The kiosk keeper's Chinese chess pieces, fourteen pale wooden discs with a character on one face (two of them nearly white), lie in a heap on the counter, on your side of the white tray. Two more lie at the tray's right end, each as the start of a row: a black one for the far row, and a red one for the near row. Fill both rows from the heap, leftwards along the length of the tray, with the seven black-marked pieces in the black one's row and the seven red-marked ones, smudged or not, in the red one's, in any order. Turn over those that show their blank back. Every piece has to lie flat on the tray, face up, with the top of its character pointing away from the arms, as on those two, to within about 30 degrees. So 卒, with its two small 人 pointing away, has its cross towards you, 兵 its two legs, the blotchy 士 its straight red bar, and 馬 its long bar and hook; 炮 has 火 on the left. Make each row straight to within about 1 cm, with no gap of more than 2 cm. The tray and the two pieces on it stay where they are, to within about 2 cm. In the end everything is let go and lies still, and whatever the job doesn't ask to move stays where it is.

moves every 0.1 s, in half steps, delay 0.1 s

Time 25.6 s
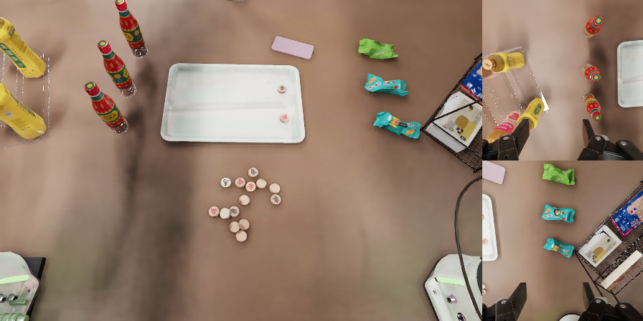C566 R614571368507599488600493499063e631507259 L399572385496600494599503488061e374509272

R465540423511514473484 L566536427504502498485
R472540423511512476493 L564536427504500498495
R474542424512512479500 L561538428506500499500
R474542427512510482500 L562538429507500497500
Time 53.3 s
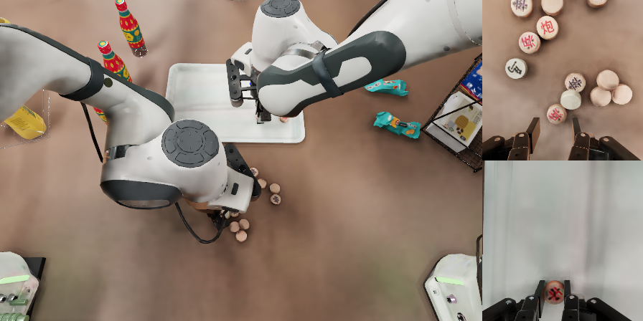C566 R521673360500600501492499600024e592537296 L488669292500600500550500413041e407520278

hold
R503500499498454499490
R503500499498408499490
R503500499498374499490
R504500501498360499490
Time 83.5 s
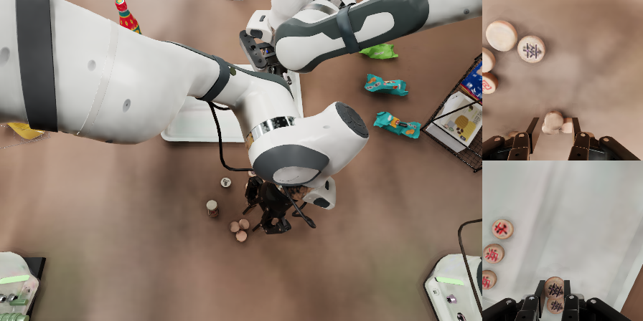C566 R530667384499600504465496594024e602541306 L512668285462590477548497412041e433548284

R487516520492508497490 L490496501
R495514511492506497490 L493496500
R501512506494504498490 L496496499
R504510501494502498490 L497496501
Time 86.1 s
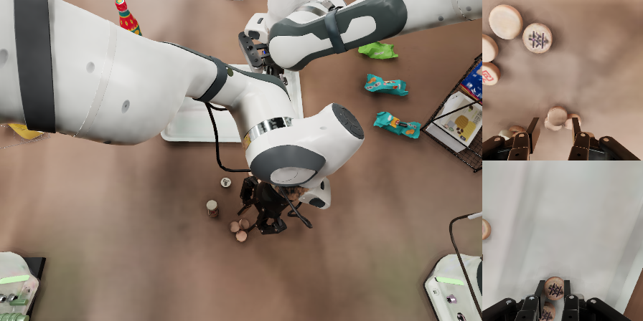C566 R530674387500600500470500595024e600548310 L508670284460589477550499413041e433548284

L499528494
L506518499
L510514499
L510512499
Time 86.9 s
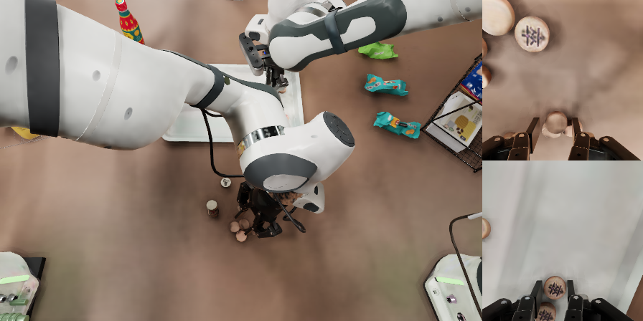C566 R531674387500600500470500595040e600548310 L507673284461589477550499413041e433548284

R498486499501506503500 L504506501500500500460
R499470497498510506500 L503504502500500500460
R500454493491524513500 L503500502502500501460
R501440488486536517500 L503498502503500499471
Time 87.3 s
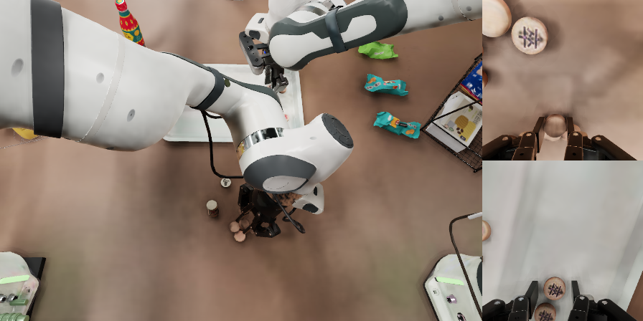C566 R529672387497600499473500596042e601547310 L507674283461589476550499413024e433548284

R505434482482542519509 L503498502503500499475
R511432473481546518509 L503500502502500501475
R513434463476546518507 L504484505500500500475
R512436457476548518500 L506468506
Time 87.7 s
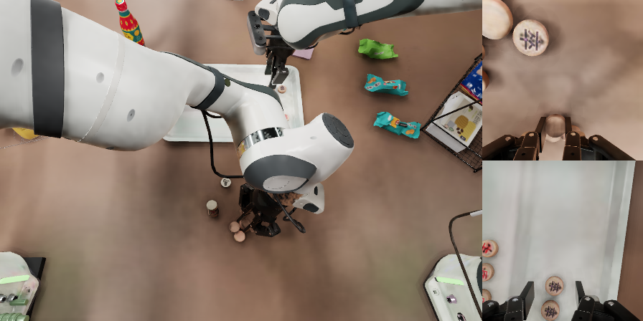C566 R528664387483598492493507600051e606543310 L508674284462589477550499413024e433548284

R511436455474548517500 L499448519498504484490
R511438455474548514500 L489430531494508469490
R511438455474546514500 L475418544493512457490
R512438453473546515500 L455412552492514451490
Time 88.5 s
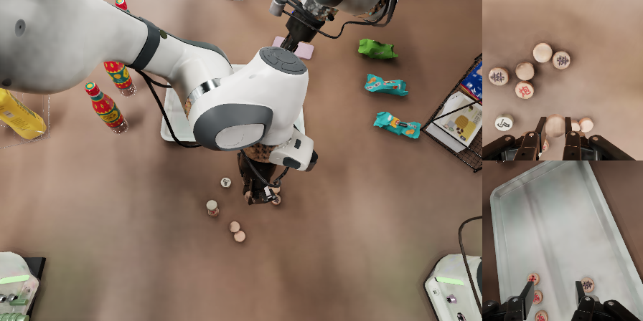C566 R527648380457588482530533590051e617534306 L511658298495596474539478411024e415531288

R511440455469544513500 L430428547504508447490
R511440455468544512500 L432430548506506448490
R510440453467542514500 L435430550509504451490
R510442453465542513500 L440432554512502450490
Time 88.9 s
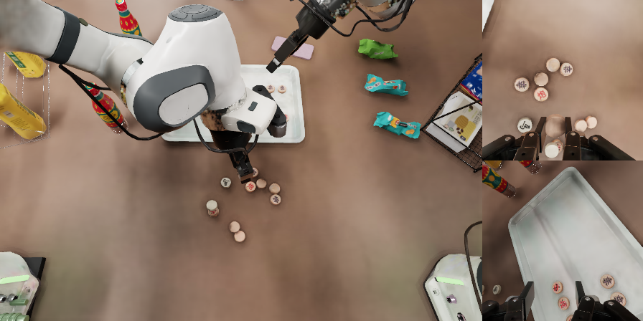C566 R526639376442579480545551573051e622529302 L507645308526593473527466410024e399520285

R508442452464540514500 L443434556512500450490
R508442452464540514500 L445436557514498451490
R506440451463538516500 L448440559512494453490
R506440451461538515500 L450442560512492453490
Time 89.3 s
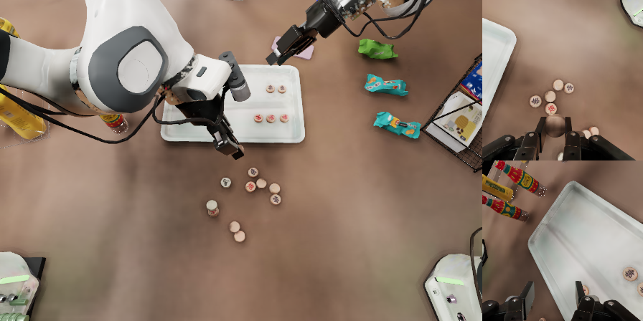C566 R525632373432570481551565556051e625525298 L504635317550583475519462410024e391515280

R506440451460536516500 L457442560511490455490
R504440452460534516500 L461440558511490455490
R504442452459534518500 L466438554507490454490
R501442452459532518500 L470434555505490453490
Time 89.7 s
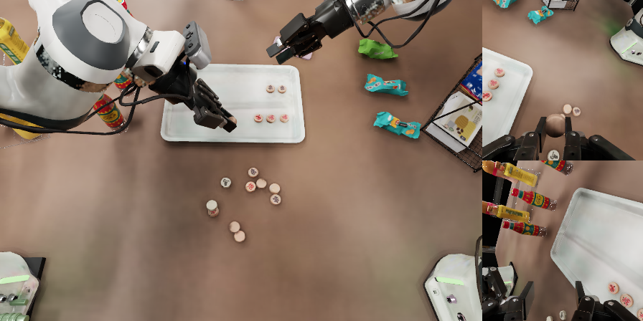C566 R524622369419557483550581531051e627521293 L500624330573566483514461409024e385512276

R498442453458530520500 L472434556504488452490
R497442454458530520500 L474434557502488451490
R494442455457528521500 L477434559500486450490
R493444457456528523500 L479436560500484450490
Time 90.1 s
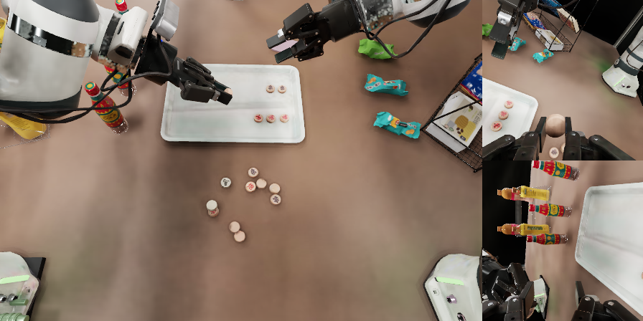C566 R522615365410543487542590507051e628518288 L499614340589545488509458410024e383511276

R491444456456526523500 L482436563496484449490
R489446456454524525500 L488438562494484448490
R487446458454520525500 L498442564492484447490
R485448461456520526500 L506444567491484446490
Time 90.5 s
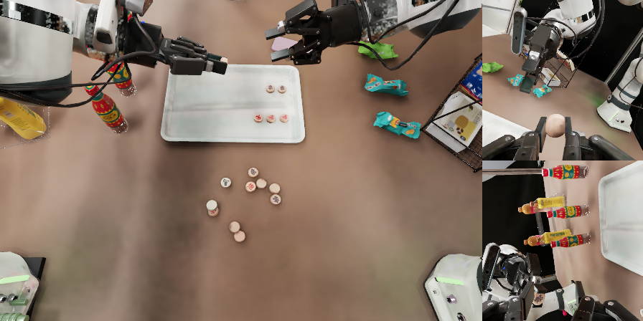C566 R518607361404527492528595483051e628516285 L497603349598521494505454411024e380512280

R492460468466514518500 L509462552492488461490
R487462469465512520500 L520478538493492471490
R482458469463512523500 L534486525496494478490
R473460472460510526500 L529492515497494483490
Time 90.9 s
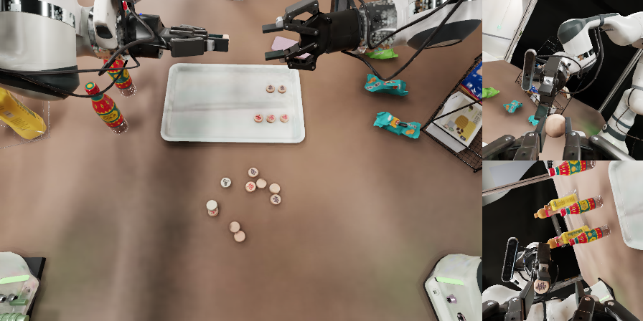C566 R516603359401516496516594469051e628515283 L499598355600505498501451413024e378515287

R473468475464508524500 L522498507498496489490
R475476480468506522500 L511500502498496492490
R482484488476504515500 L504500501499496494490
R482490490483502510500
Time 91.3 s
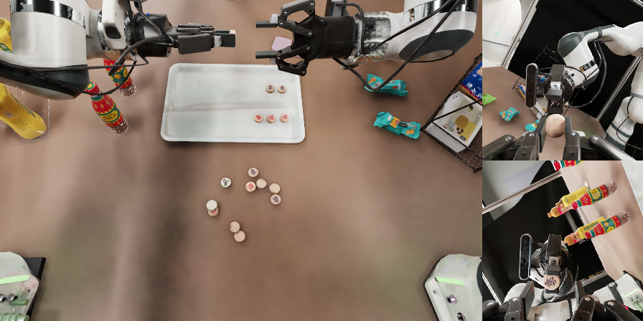C566 R511599356400503500503589455051e628515284 L502597357600501498499450414024e377517291

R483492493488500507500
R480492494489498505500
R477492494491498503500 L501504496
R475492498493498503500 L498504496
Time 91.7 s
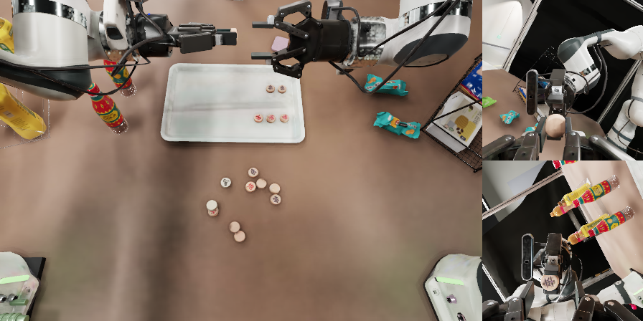C566 R509599355400502501501588453051e628516285 L503597357600499500499450414024e377517291

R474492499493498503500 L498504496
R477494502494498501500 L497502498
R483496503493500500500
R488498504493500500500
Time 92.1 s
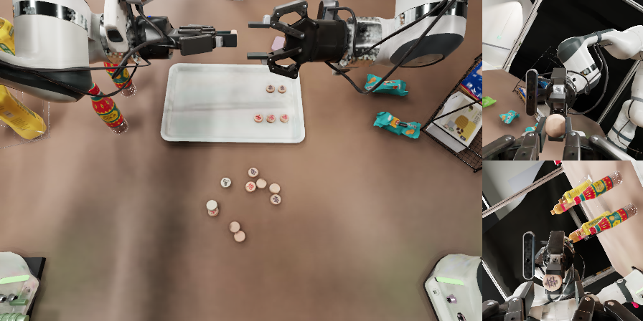C566 R507598355400501500501588452051e628516285 L503597356600499500499450414024e378517291

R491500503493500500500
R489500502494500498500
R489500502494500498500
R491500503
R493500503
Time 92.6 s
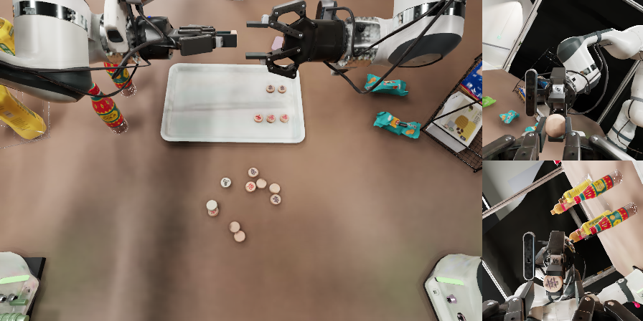C566 R506598355400501500501587451051e628516286 L503597356600499500499450414024e377517291

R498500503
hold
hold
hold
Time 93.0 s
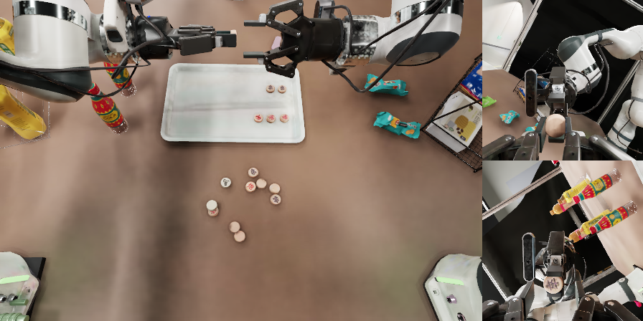C566 R506598355400501500501586450051e627516286 L503597357600499500499450414024e377517291

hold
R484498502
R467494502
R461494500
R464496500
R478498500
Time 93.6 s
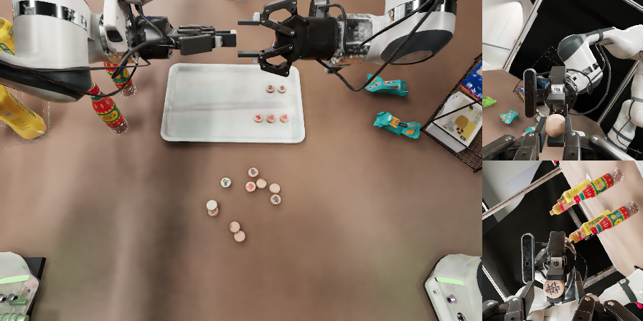C566 R502597355400502500501587450051e626517287 L502597357600499500499450414024e377517291

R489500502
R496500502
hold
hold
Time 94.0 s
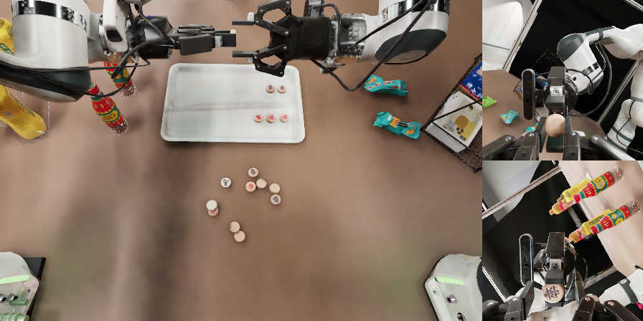C566 R500597355400501500501586449051e626518288 L502597356600499500500450413024e378517291

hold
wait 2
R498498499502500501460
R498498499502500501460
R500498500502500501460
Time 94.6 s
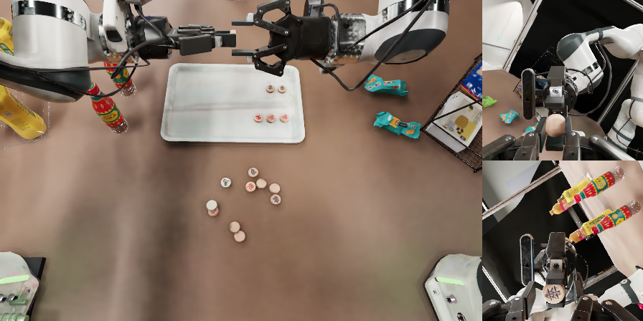C566 R500597355400501500501586449043e626518288 L502597356600499500500450413024e378517291

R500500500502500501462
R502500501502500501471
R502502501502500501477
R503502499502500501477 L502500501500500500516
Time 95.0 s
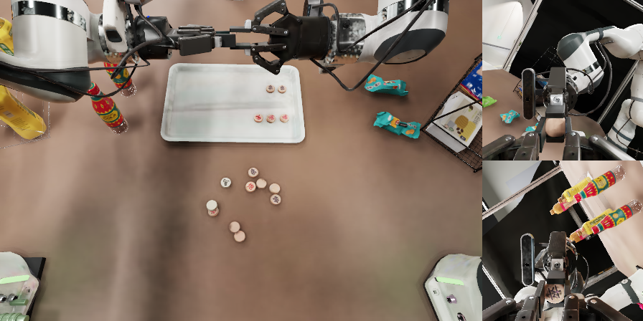C566 R500597355400501500501586450024e626518288 L502597356600499500500450414024e378517291

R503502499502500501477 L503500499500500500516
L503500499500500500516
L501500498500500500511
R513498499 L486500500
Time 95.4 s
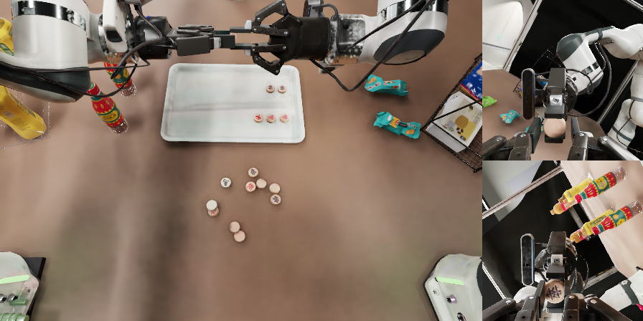C566 R500597356400501500500587450024e626518288 L502597356600499500500450414041e377517291

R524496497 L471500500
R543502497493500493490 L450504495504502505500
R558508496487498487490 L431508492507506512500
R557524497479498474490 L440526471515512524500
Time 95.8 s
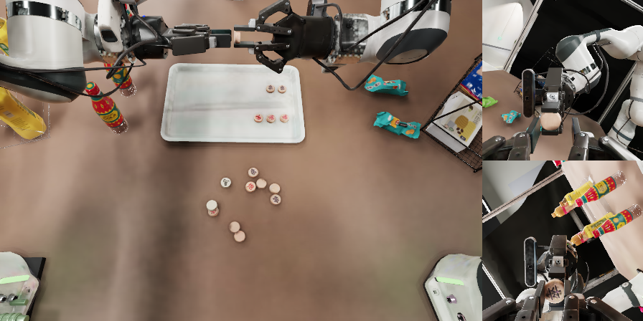C566 R504598358400502502500586449024e627518288 L498598357600500500500451413041e377516289

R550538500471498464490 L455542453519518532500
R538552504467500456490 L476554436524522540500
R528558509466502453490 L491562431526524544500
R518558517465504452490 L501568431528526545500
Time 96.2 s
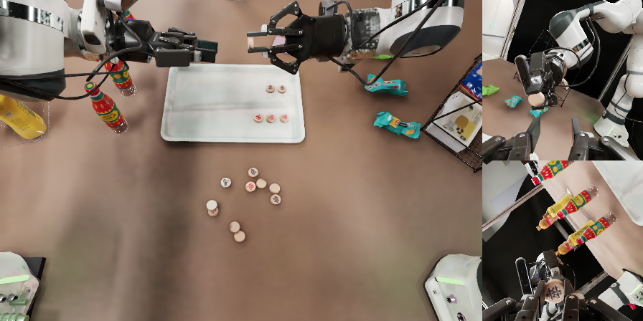C566 R509605360401516502512578439024e627517286 L493603351599513492497460408041e378513284

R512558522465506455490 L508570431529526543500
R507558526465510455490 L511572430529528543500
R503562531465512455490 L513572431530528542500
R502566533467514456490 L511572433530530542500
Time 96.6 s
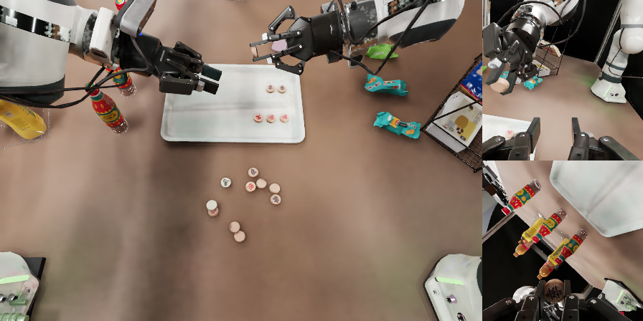C566 R512615363409541500527561425024e625517287 L495613338591536480489475404041e381512279

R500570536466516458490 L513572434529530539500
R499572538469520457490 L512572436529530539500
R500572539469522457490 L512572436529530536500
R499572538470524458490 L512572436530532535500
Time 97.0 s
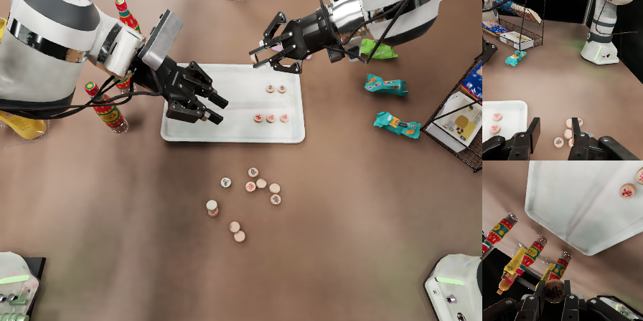C566 R512624367418558500531544416024e622519289 L497622329580553473478484404041e383512277

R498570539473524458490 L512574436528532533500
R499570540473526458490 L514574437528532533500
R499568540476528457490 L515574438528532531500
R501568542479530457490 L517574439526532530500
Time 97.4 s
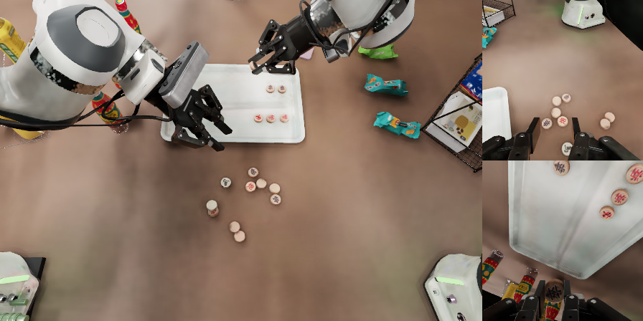C566 R513636372434575499528523407024e615524294 L497632316562572469461494408041e387512276

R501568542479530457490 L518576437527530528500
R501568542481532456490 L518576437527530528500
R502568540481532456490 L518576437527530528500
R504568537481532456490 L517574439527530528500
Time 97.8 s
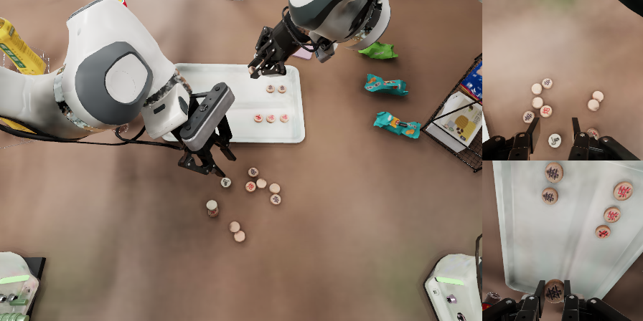C566 R513646377451587501517510402024e606529296 L498642305544585471446499416041e391514277

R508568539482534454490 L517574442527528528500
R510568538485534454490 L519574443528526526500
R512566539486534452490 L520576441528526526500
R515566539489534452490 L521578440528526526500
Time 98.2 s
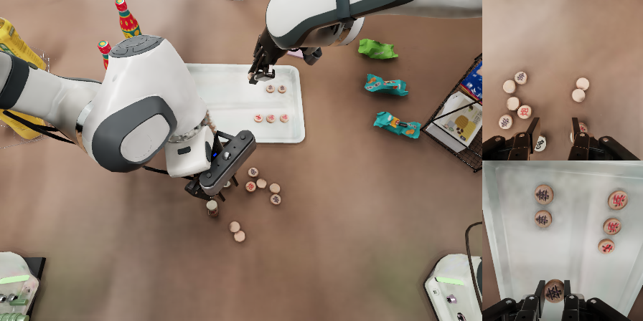C566 R514656381470595499503500400024e597536298 L498652295525594478434500425041e398516276

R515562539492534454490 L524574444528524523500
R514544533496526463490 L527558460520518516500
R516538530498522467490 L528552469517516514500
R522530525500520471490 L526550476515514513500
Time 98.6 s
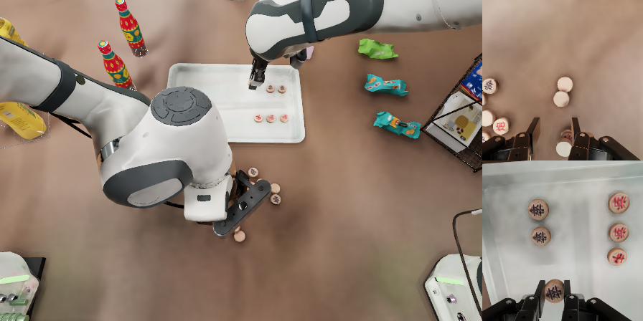C566 R514666384486599498489497401024e588545300 L499660286511599489426501433041e405518274

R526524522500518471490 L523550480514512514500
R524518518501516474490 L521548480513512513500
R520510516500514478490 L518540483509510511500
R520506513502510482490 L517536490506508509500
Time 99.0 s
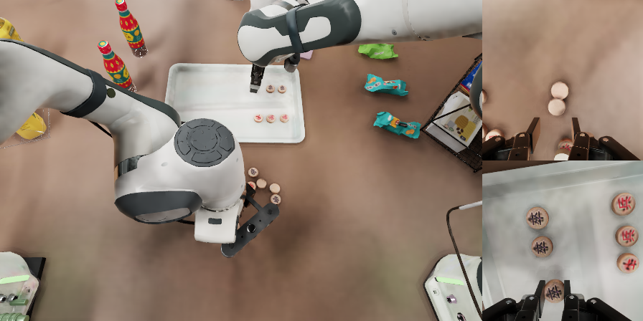C566 R516671385494600498482497402024e585550301 L500664283506600496423502436041e410520273

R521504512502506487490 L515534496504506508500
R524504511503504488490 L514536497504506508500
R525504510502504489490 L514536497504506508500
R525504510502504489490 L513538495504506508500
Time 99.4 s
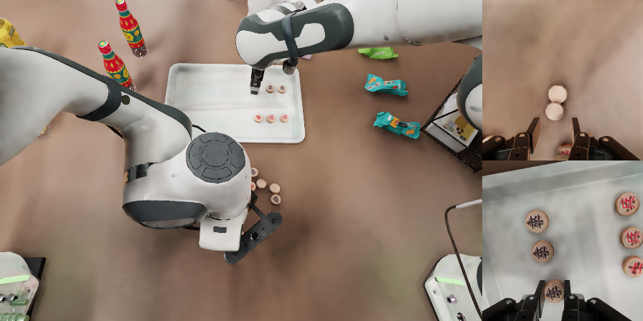C566 R517673386496600498481497402024e584552301 L500667283503600498422501438041e413522273

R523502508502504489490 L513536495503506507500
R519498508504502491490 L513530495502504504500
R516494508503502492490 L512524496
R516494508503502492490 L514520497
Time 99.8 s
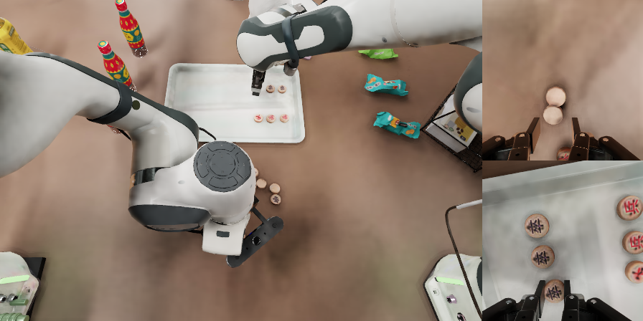C566 R518674386496600498481497402024e584552301 L500669282501600499421500438041e414523273

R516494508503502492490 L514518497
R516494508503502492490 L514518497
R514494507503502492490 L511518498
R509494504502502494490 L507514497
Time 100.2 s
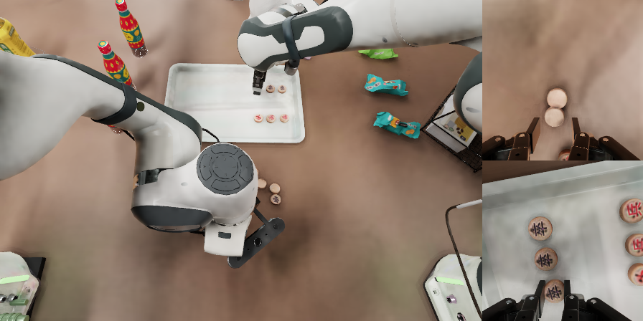C566 R519674387498600499480498402024e584552301 L501670282501600500421501439041e415524273

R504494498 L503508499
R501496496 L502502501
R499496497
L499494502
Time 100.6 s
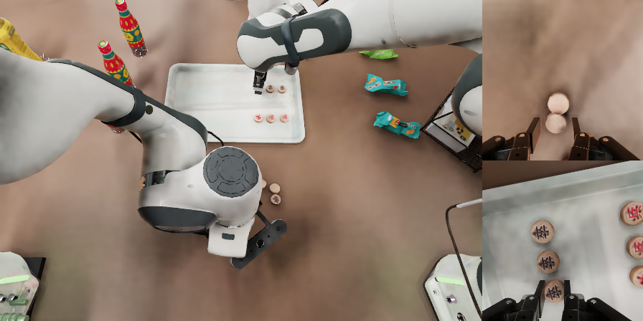C566 R520674387500600499480499402024e583552301 L502672282500600499420500439041e417525274

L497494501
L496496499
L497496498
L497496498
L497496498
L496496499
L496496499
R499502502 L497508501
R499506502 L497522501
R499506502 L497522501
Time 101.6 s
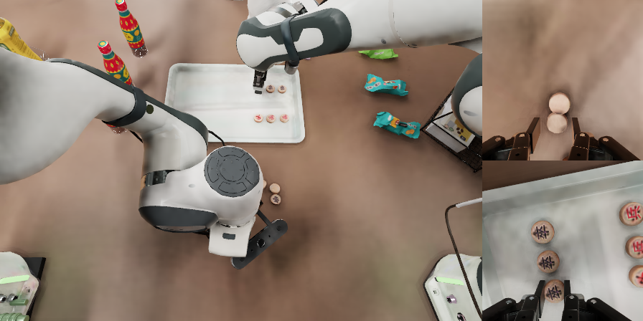C566 R520673387500600499480499402024e583552301 L502672282500600500420500439041e417525274

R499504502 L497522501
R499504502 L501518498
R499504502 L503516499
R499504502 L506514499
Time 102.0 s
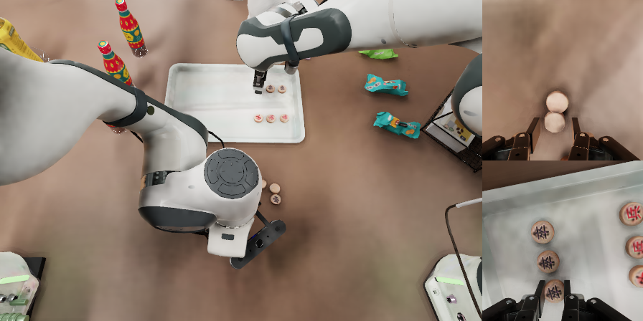C566 R520674387500600499480499402024e583552301 L501673282499600500420500439041e418526274

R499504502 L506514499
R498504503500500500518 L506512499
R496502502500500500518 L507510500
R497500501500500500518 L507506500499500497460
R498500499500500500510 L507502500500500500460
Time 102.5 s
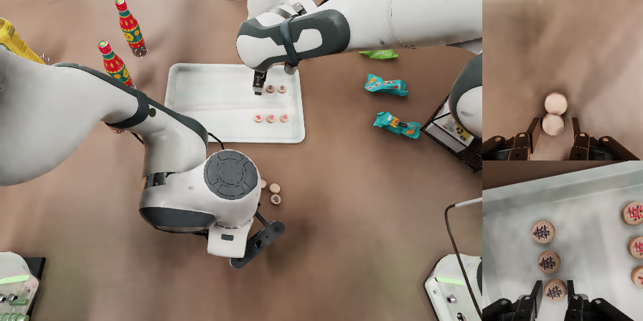C566 R520674387500600499480499402036e583553301 L501675282500600500420500439039e418526275

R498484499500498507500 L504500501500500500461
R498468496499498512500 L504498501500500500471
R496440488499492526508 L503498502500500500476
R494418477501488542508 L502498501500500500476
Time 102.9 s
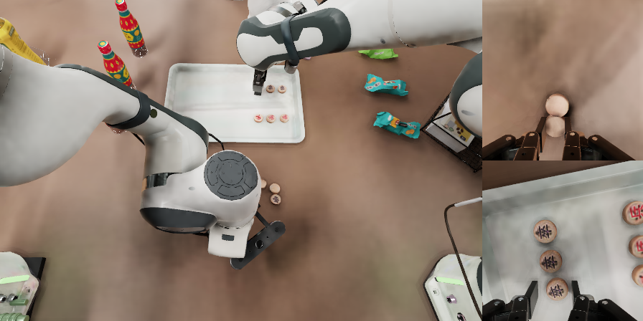C566 R520673388499600500480499402043e584552301 L502675282500600500420500439024e419527275

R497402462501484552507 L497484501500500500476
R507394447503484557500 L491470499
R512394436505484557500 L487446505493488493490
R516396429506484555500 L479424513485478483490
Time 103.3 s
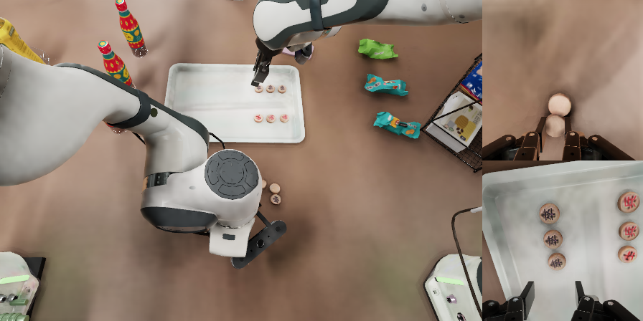C566 R516659387471596498488495401050e595541301 L503674283501600499421501438024e417526275

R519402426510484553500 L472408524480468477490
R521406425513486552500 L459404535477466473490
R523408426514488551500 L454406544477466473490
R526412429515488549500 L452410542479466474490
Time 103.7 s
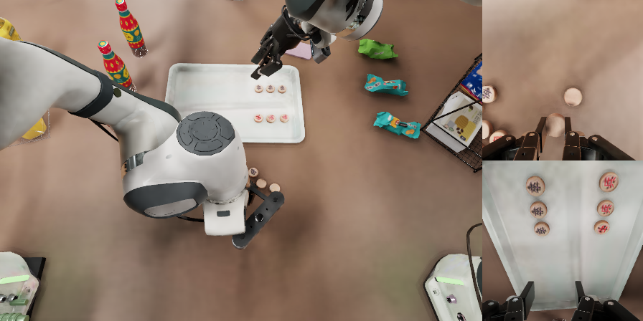C566 R514645381446584497497494400050e606530298 L503663287513599490433501425024e409521276

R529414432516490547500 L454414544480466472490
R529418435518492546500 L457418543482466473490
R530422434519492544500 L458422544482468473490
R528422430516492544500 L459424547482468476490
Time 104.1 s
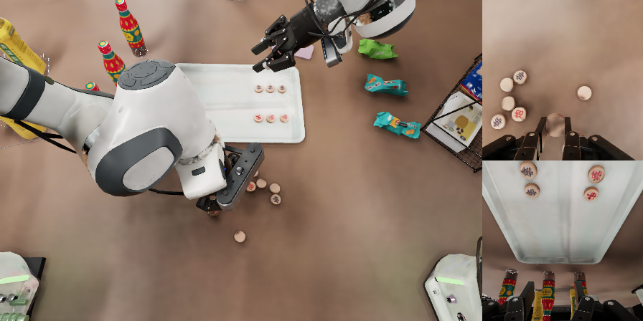C566 R513629374422562498504502400050e617523293 L501649295533593481453499412024e397515275

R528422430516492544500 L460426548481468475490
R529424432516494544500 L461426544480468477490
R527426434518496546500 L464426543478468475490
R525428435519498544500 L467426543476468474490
